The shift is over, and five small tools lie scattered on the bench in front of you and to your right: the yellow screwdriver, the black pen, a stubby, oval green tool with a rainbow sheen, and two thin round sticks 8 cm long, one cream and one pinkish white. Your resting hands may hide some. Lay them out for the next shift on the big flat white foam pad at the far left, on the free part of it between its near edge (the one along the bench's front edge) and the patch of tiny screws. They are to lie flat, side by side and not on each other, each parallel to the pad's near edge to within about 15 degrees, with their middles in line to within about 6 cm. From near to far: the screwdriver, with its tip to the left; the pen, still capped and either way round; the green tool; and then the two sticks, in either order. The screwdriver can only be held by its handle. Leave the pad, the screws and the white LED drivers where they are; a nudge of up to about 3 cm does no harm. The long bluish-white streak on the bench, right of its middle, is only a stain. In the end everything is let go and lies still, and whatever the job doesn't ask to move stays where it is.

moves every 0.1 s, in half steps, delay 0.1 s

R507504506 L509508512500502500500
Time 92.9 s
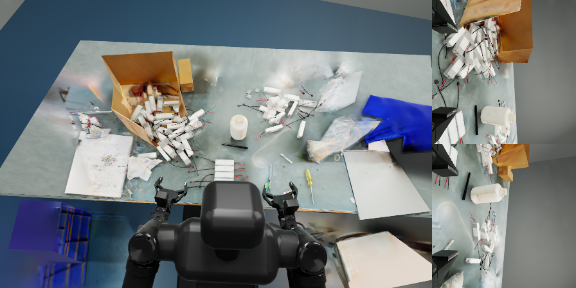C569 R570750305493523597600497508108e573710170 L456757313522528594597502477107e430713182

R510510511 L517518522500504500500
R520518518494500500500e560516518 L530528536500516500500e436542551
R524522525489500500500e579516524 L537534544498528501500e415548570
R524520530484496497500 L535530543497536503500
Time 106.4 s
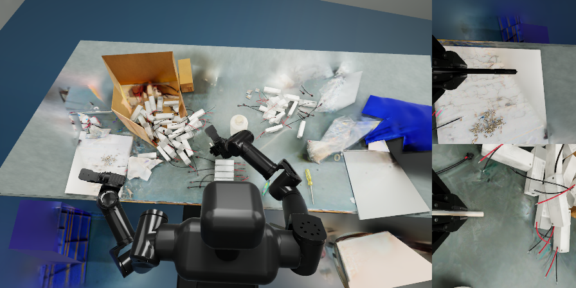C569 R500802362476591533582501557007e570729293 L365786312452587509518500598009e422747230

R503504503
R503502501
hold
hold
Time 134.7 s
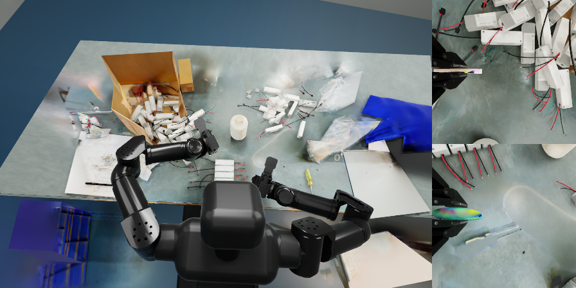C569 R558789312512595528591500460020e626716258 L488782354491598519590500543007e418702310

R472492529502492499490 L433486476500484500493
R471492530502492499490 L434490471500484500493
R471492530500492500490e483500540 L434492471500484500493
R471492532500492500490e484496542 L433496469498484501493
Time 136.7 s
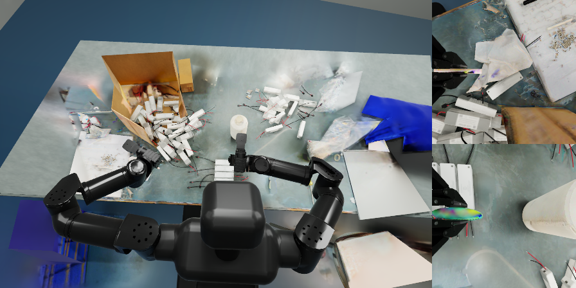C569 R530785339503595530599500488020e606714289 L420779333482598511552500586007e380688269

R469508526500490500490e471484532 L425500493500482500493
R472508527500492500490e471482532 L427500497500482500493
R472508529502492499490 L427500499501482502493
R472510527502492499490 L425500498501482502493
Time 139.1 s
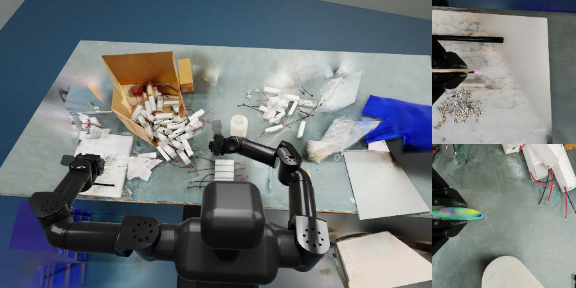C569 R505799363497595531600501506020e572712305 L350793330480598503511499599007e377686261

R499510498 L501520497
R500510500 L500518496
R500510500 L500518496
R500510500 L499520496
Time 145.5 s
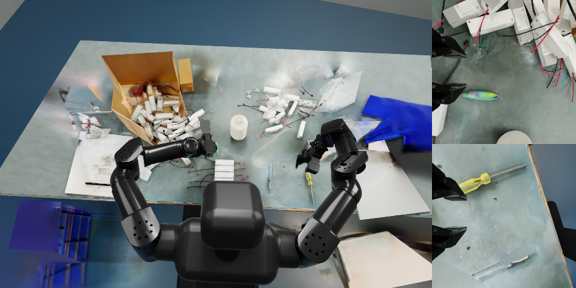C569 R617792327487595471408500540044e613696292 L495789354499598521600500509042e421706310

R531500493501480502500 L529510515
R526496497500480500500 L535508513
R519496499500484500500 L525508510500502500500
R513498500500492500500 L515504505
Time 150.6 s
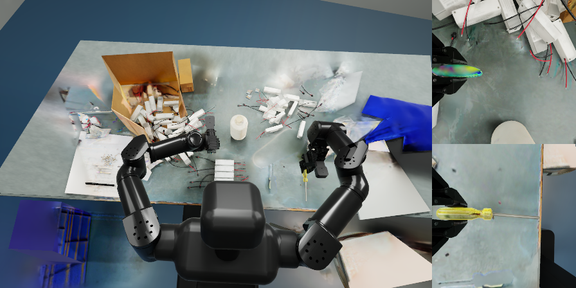C569 R617791324496595470401500512021e615686293 L494788358499598520600500504020e422705311

R455500517500536500490 L440472477502486499490
R456500514499536498490 L440476475500486500490
R457500511499536498490 L439480473500484500490
R455500510498536501490 L438480476500480500490
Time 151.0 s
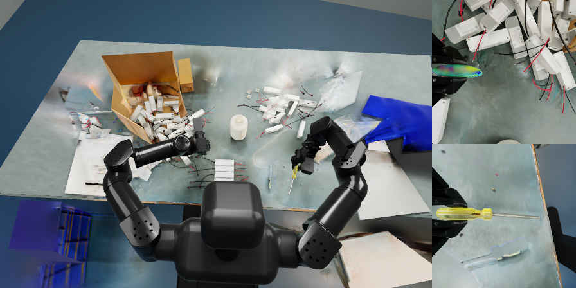C569 R606791328489595472407500538021e615686292 L481782354497598521599500516020e410703304

R453498511498536501490 L436486472500478500490
R452498514499536498490 L436488472500478500490
R451498512500536500490 L436492472500478500490
R449496512498534501490 L437492474499478498490
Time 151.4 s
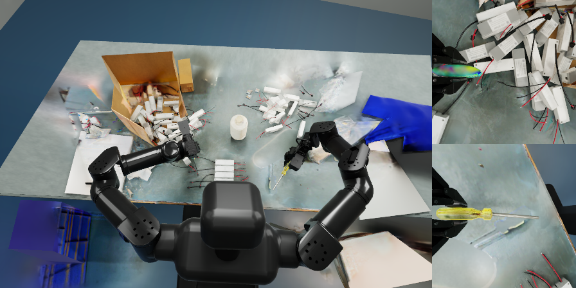C569 R596791332481595476421500561021e619684290 L468780348493598520595500532020e400701296

R452496514498534501490 L435496473499478498490
R448498515500536500490 L433498474500476500490
R449498512500536500490 L435500473500478500490
R445496514500534500490 L436500472500478500490
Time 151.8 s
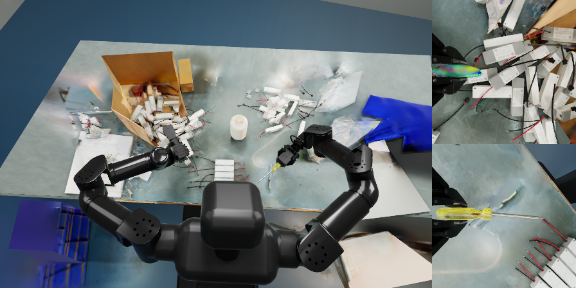C569 R586791335476595481440500580021e621682288 L454779343490598518588500547020e391699287

R446494516501534502490 L435500475500476500490
R444494516501534502490 L435502475500478500490
R447494517500536500490 L433502476500478500490
R443494519501536502490e500506500 L433500476500476500490
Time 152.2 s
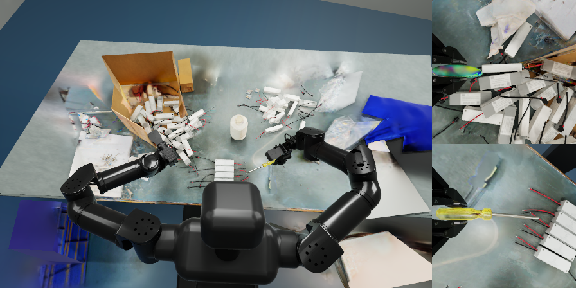C569 R576790338472595488463501593021e621681287 L440779338487598517579500561020e385695278

R442494517501534502490e497510503 L432500478500476500490
R444496514499534503490 L433500480500478500490
R442496515500534500490 L431500481500478500490
R442496517500534500490 L432500483500476500490
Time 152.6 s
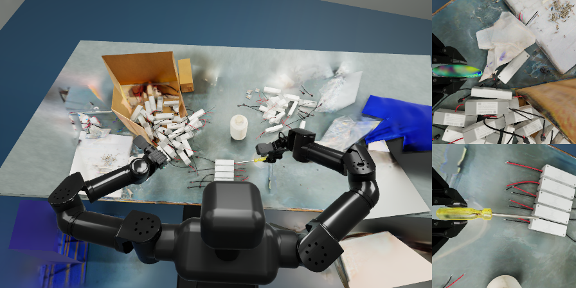C569 R566790342470595495486500599021e620682288 L428779335485598514569500572020e381691271

R442496515501534502490 L431500485500476500490
R444498516501534502490 L431500485502478499490
R442496515499534503490 L427500486502476499490
R442496517500534500490 L427502486500476500490
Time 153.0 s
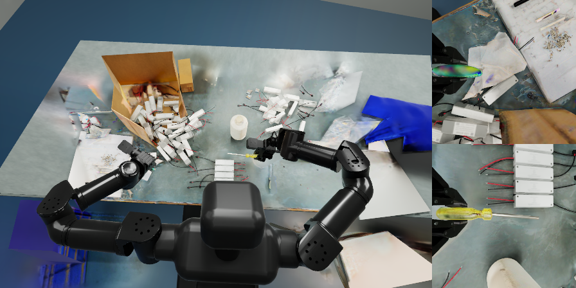C569 R554789346470595505516500599021e615684293 L413779331483598512555499584020e378686262

R442496517500534500490e475532518 L427502488501476502490
R440498516501534502490e474538516 L426502489501476502490
R440500518500536504490 L427502488498476501490
R443500519499536503490 L426502489498476501490
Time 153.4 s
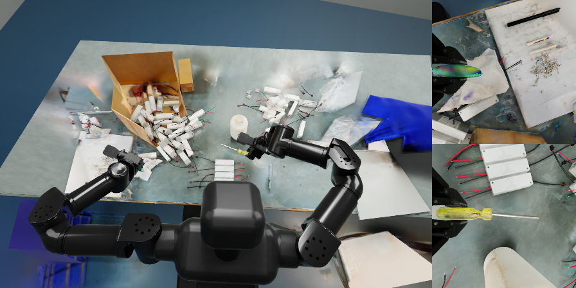C569 R543789349472595512541500591021e609689297 L398779328481598508539500592020e376682257

R446500520500536500490 L427504493500478500490
R443502519501536502490 L426506491501476502490
R442504517499536503490 L426508491501476502490
R444504516499536503490 L426508491500478500490
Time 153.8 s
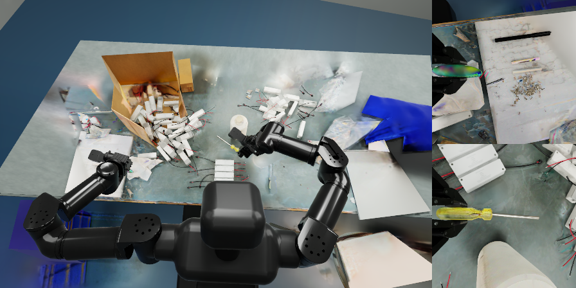C569 R533790353477595520563499577021e602696301 L384780327480598505524500597020e376680254

R445504518499536503490e456548508 L426510489500480500490
R445506518499536503490e455550506 L426512491501480502490
R444510516499536503490 L428516490501484502490
R444510516499536503490 L428518490500486500490
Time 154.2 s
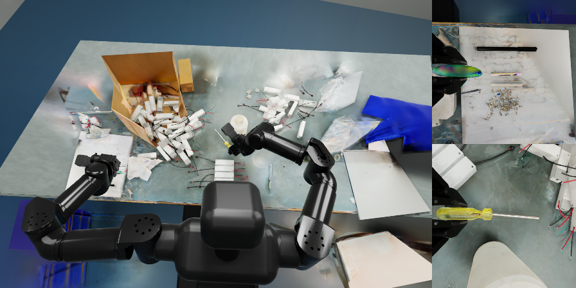C569 R523790357483595525581499559021e593704302 L370782325479598503511500599020e376680252

R444510516499538503490 L427520486500488500490
R445510518499538503490 L427522486501492502490
R446518516499526503490 L440530488
R454524513500514500490 L454534491
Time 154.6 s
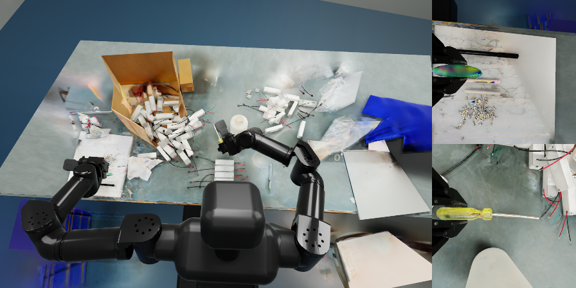C569 R512793360488595528593500538021e583710303 L356786323479598502505499600020e376681253

R466524511500508500490 L465534492497498499490
R474520510500506500490 L469528492
R480518509500506500490 L475522494
R487510505 L486514497
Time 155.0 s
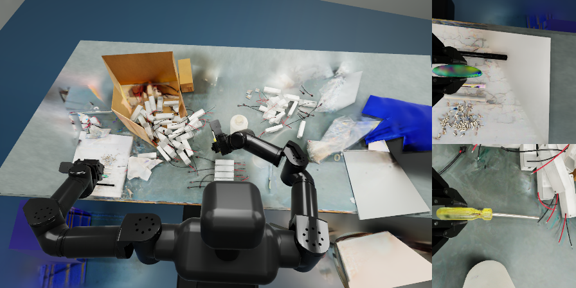C569 R506796362490595529594500533021e575712304 L350791322479598501504500600020e376683256

R494512502 L497514497
R501514504 L499518498
R500518500 L501520497
R501516502 L499518498
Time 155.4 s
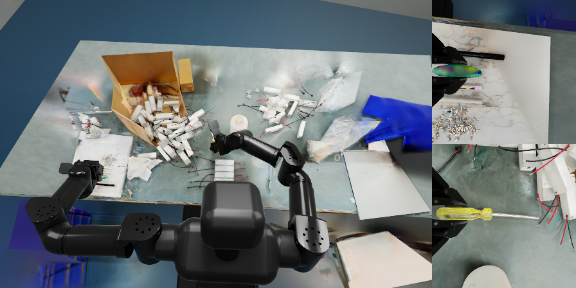C569 R505799362490595529594500533021e573713304 L349794322479598501504500600020e377684257

R500516500 L499518498
R501516502 L499518498
R500510500 L501512497
R501504502 L501506497
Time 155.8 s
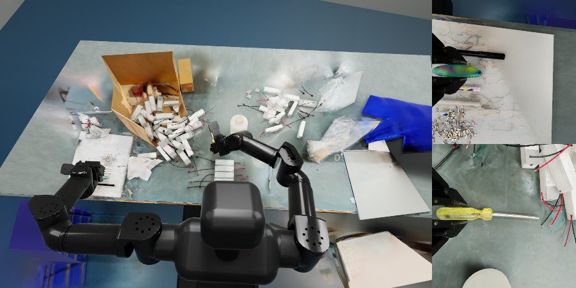C569 R505801362490595529594500533021e572714304 L350797322479598501504500600020e377685258

hold
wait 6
R500500500500502500516 L501500502500500500514
R500500500500500500516 L500498500500500500507
R499498498500500500514 L500496500500500500505
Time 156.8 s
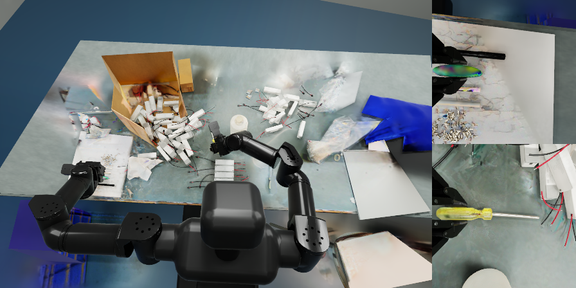C569 R505801363490595529595500533027e572714304 L349797322479598501504500600023e377685258

R499494498 L500494500
R500488500 L501478502
R500484500 L501462504
R504476500 L525454510
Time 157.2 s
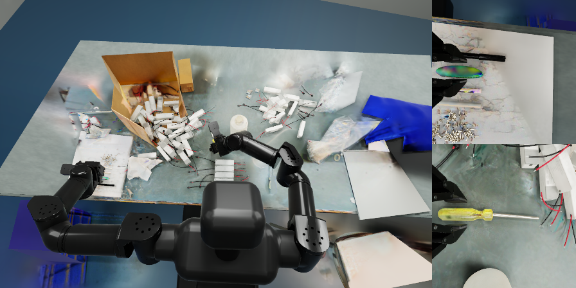C569 R505800362490595529595500533035e573714304 L350794321479598500504501600026e376684257

R508472497 L550454514
R508472499 L559460515
R515476494 L563472515502506499500
R524478491 L569482515503510501500
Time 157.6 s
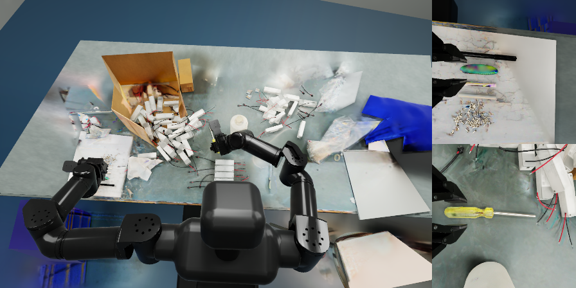C569 R506795362490595529595500533035e577712304 L360787323479598500505501600026e376681254

R532480488 L573486514502510499500
R532484488 L571486512500510500500
R531488486 L571486514500514500500
R533492486 L575488517502516499500
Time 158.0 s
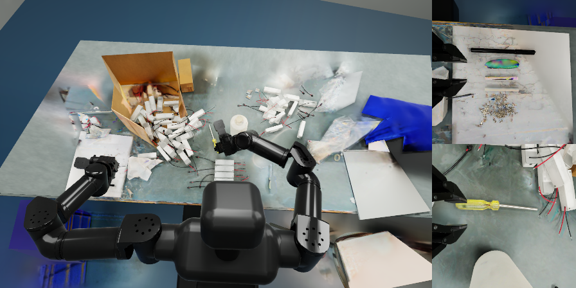C569 R513792359490595529595500533035e584712302 L374785325479598502513501599026e376681254

R532492484 L574490515502516499500
R535492485 L576492515502518499500
R533494486497500499500 L573494514502518499500
R533494486 L573494512500518500500
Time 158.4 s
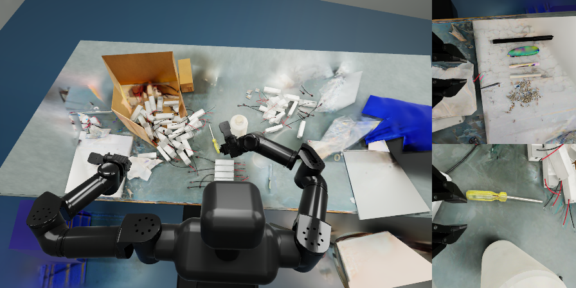C569 R520791357490595529595500532035e591711300 L388783327480598505525500597026e376683257

R531492486 L573496512500518500500
R533492486498500501505 L575498513500520500500
R532494484498500501505 L573498512500520500500
R533492486500500500506e531506480 L574498511499518498500
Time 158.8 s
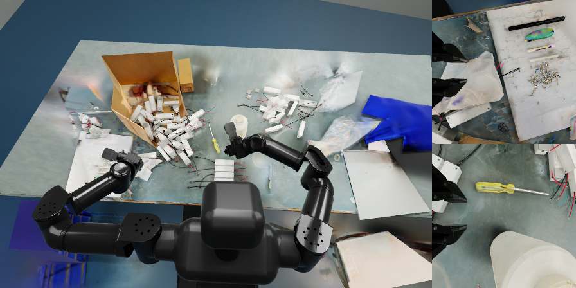C569 R525789354490596528595500533038e596710298 L401783329480598508536500593026e377685261

R532492484e530506478 L573498512499518498500
R533494486498500501505 L573498514502520499505
R533494486 L572498516502518499505
R533492486500500500506 L573500514500518500505
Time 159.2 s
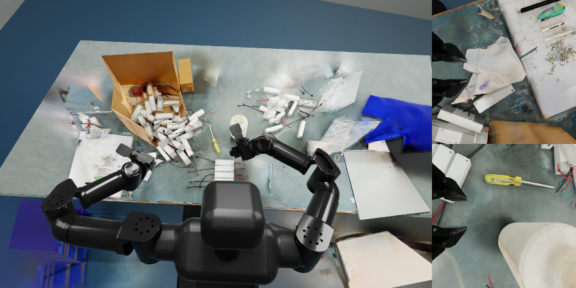C569 R533788351491596527595500533045e603710294 L417783332482598510549500587030e380690268

R532492484 L572498516500518500500
R532492484498500501506 L572498516500518500500
R533492486 L571498519502520499500e520536531
R533490486500500500506 L571498519502520499500e522538530
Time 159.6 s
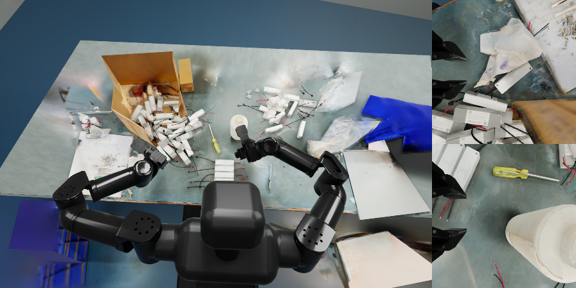C569 R539787348490596527595500533051e609709290 L432783335483598513561500579032e384695275

R533490486 L570502517499518498500
R531492484498500501506 L570500521500518500505
R531492486 L567496524500518500505
R533492486500500500505 L568496524500518500506
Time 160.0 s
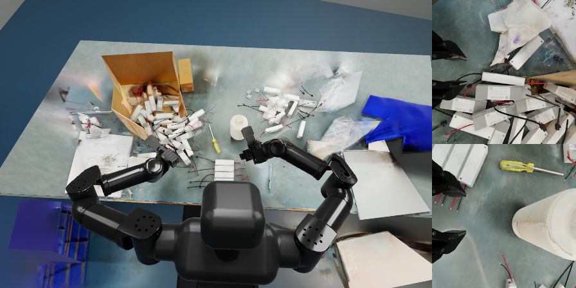C569 R546785346490596526595501532058e614707287 L446783338486598514571500570035e389701283

R533492486 L567498524502518499500
R532492484499500498505 L569498526502518499500
R533492486 L567498524501518502500
R533490486498500501506 L569500526501518502500
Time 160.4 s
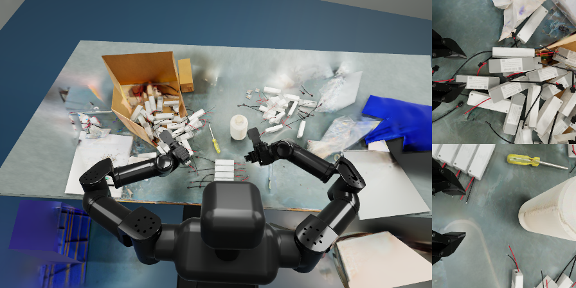C569 R552784343491596526595500532063e618705283 L460783343488598517580500560039e396705291

R534490488e521498475 L567502524500518500500
R534490488500500500505e520498473 L567502524500518500505e544498545
R531492484 L565504525502518499505e547494547
R533492486 L565504527503518501500
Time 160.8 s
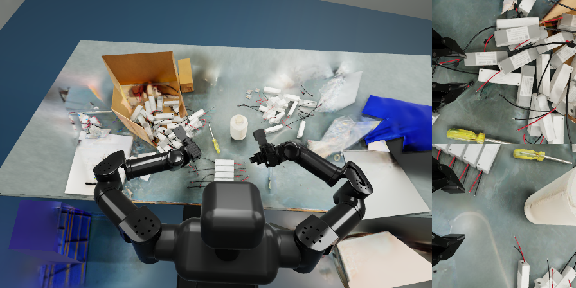C569 R559782340491596525595501532069e623703278 L474784347491598518587499549042e406707299

R533492486 L565508525501518502500
R533492486 L567510524500516500500
R533492486 L565512525500512500500
R533492486 L565514525500510500500
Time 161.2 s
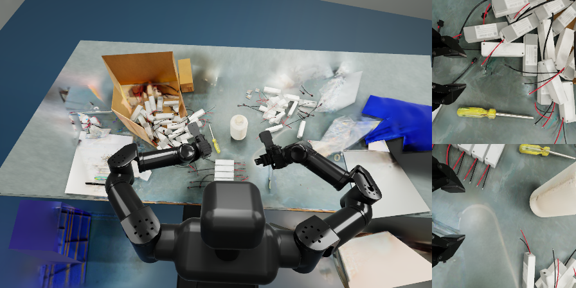C569 R566781337491596525595501532069e626701274 L488786352492598519592500539043e416708306

R531492486 L562516524502510499500e559496532
R520494491 L538510516e539488524
R515496494 L527506516
R512496493 L529506515501502502500
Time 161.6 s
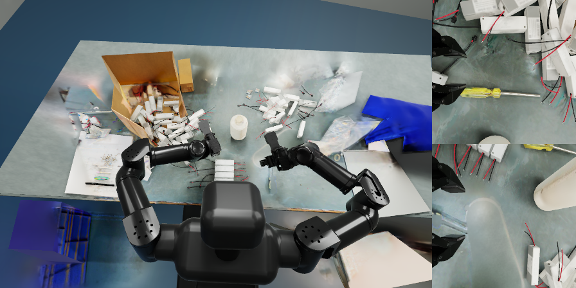C569 R570780336491596525595501532069e629699270 L496789354494598519594499535043e425708311

R514496493 L535506513
R511496494 L526506512
R508498497 L515504507
R506498498 L513504506e517486511
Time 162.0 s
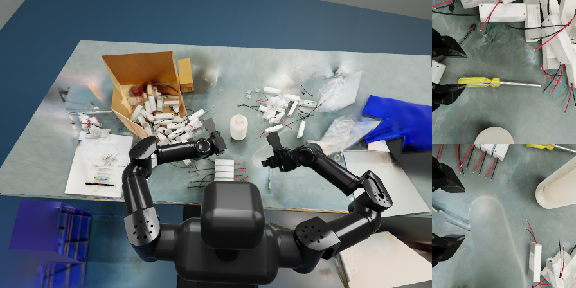C569 R572779335491596525595501532069e630698269 L502790357493598520594500534043e431708313

R505498496499500498500 L512504504e517484511
R505498496 L512500510
R505498496 L512502508
R506496498 L514502508
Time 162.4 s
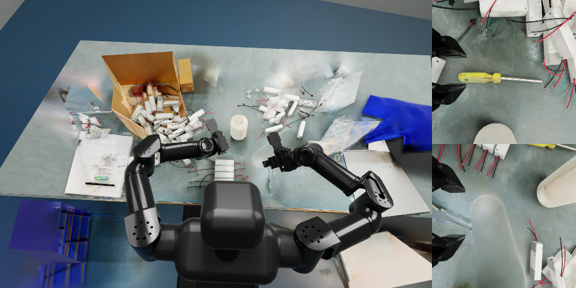C569 R573779334492596525595500532069e630698268 L505791357493598520594500534043e434707314

R506496498 L513502506
R502498499 L508502504
Le504492505
Le501490504
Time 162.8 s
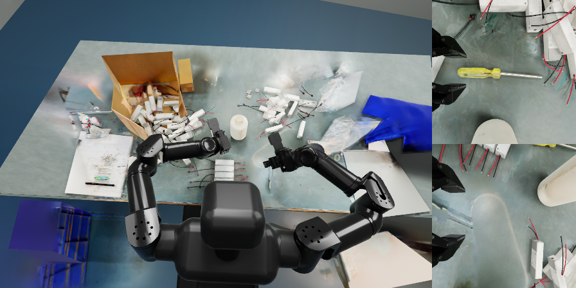C569 R574779334492597525595500532069e631697268 L507792358493598519594500534043e436707315

L500496504
L501496502
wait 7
L500510511500502500500
L498522522
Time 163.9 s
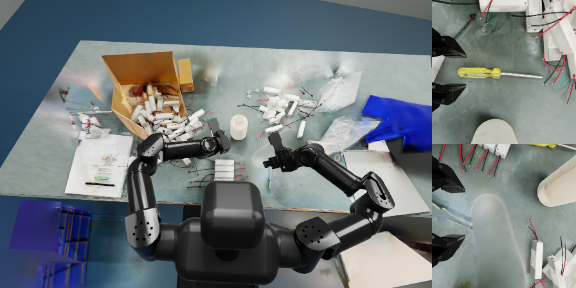C569 R574779334492596525595500532069e631697268 L507792359494598520594499533043e437706315

L496534523500504500500
L496542518
L496540508
L497532503
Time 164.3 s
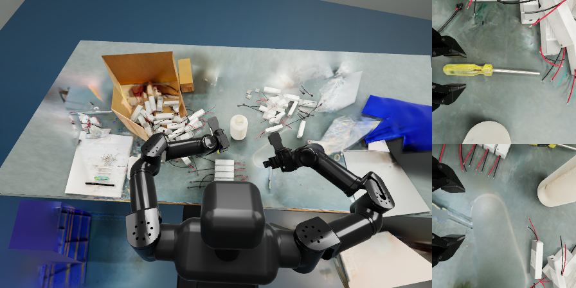C569 R574779334492596525595500532069e631697268 L506798363494598520595499532043e440708315

L499520498
L499512498
L501506497500500500460
L499504498500500500460
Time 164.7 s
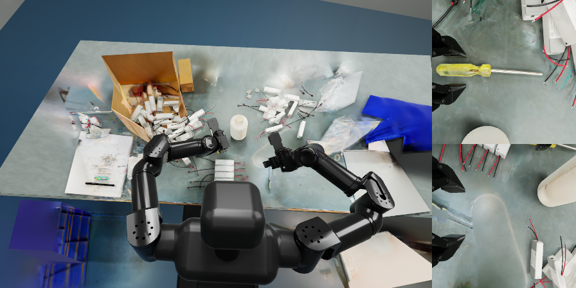C569 R574779334492596525595500532069e631697268 L506801363494598520595499532031e441709315

L501502497500500500468
L501502497500502500480
L499502498500502500480
L499502498500500500480
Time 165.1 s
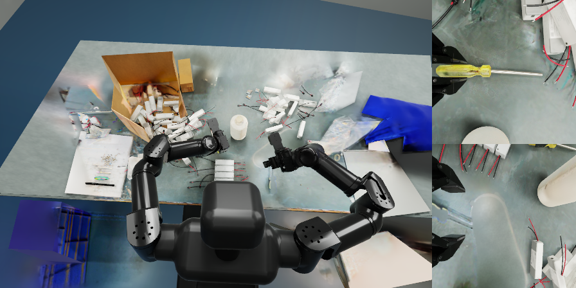C569 R574779334492596525595500532069e631697268 L506801363494598520595499532021e441709315

L499490498
L499478498
L501452502
L502432506
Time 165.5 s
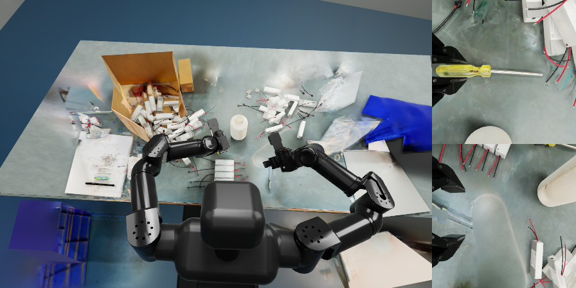C569 R574779334492596525595500532069e631697268 L506798362493598520595500532021e440708315

L503450509
L503480508e495500498
L499496503e499508496
hold
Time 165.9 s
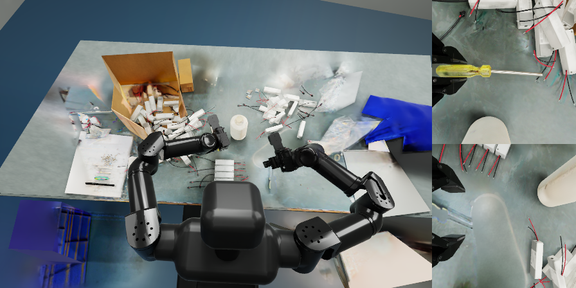C569 R574779334492596525595500532069e631697268 L506792362494598520595500531021e438705316

hold
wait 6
L497484499
L495468498
L477460489
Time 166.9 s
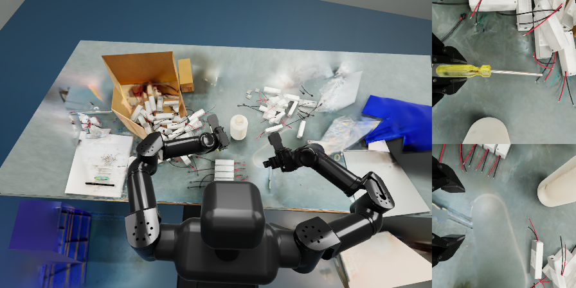C569 R574779334492596525595500532069e631697268 L505789362493598520595500532021e434705315

L458460479
L443472472500496500490
L442480470500494500490
L441486466500492500490
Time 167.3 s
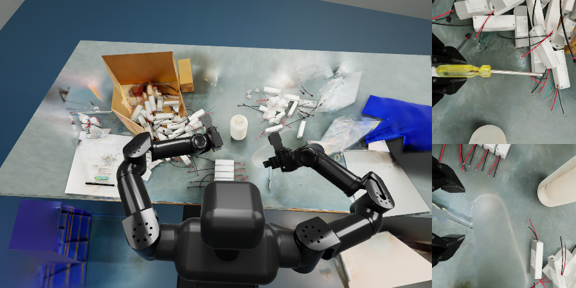C569 R574779334492596525595500532069e631697268 L496783359493598520594500533021e425702313

L441488466499492498490e441478479
L440490465497490499490e445478478
L435490469500486500490
L437492468500484500490
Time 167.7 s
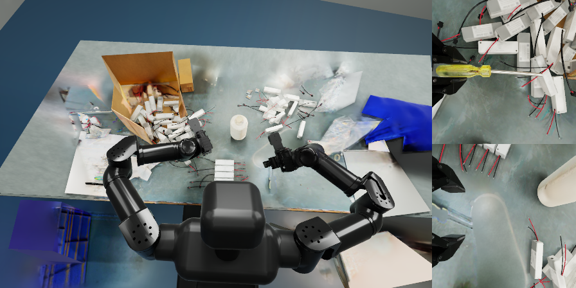C569 R574779334492596525595500532069e631697268 L482780352492598520591499542021e412698308

L437496463498482501490
L437498463498482501490
L437500463500482500490
L437502463500482500490
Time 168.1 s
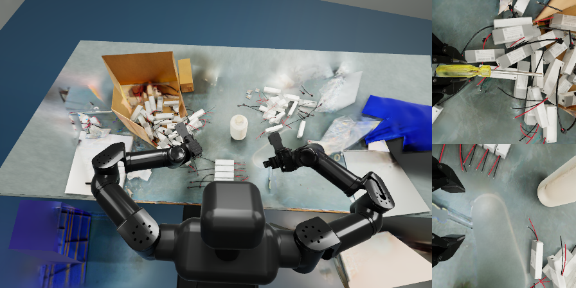C569 R574779334492596525595500532069e631697268 L469778346489598519584499554021e402697301

L437504461498482501490e456484463
L435504462498482501490e458482462
L436500466498482501490
L436500466499482498490
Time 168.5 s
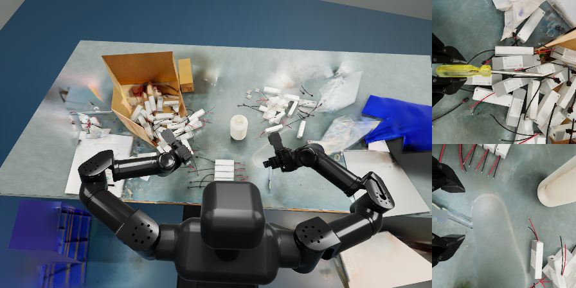C569 R574779334492596525595500532069e631697268 L456778340486598516577500564021e394695292

L438502465499482498490
L436504464498482501490
L436504466498482501490
L436504466500482500490
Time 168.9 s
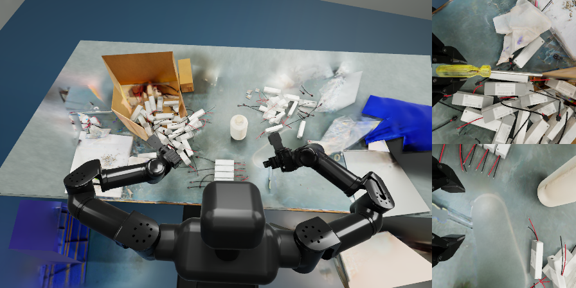C569 R574779334492596525595500532069e631697268 L442778334484598515568500574021e386692282

L436504466500482500490
L436504466499482498490
L435502469499480498490
L435502469498480501490
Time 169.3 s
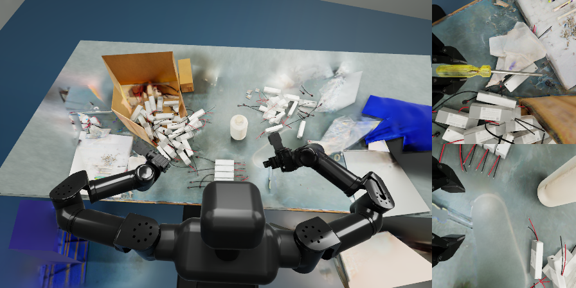C569 R574779334492596525595500532069e631697268 L431778329483598513559499581021e381689272

L436504470498482501490
L436504470498482501490
L433504469500482500490
L434504471500482500490
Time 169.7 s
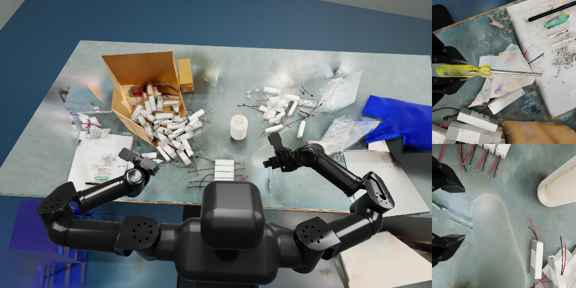C569 R574779334492596525595500532069e631697268 L416778323481598511546499589021e377686260

L433504469497480499490
L432504472497480499490
L431504474500482500490
L432504476501482502490
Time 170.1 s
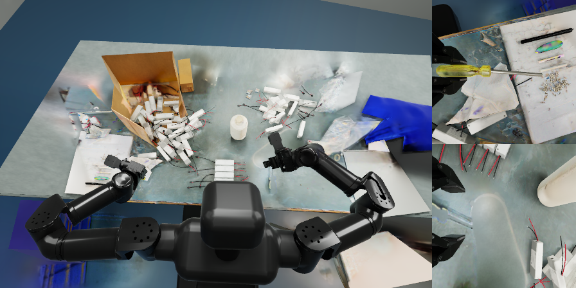C569 R574779334492596525595500532069e631697268 L402779318481598507534500594021e376682250

L433508476500480500490
L435512473500482500490
L433512474500482500490e500478477
L433514474498484501490e501478480
